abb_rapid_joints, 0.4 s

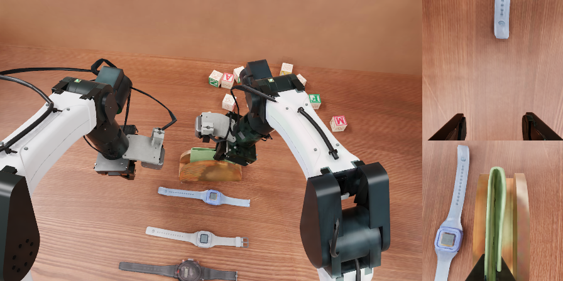R joints 19 131 112 -65 -30 -74, 412 -11 102, -9 50 -86, 99 9 -5, 5. L joints -8 112 86 -64 9 81, 359 174 102, -1 -17 -99, -100 -3 2, 37. Camera 40 -17 805, 50 3 -87, 10 -99 2
T_ROB_R: MoveAbsJ [19.4,130.8,112.2,-65.4,-30.4,-73.6], vmax, fine, tool0;
T_ROB_R: g_MoveTo 5.1;
T_ROB_L: MoveAbsJ [-7.9,112.1,86.5,-64.4,9.2,80.6], vmax, fine, tool0;
T_ROB_L: g_MoveTo 37.4;

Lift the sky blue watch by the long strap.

T_ROB_R: MoveAbsJ [19.4,128.4,115.1,-66.8,-29.9,-73.6], vmax, fine, tool0;
T_ROB_R: g_MoveTo 0.0;
T_ROB_L: g_MoveTo 36.2;
